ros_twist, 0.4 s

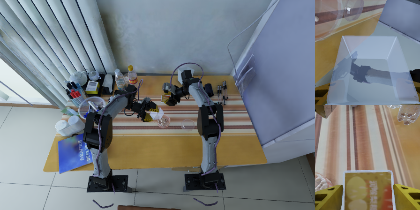R 462 -68 117, 7 76 -65, 99 -11 -2, 55. L 331 0 155, -24 -91 -35, 35 -42 84, 55. Camera -80 -13 971, 50 0 -87, -2 -100 -1

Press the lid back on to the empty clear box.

right_twist: {linear: {x: 0.000, y: 0.000, z: 0.000}, angular: {x: 0.00, y: 0.00, z: 0.00}}
right_gripper: {position: 0.044}
left_twist: {linear: {x: -0.010, y: 0.062, z: -0.016}, angular: {x: 0.05, y: -0.68, z: -0.21}}
left_gripper: {position: 0.045}
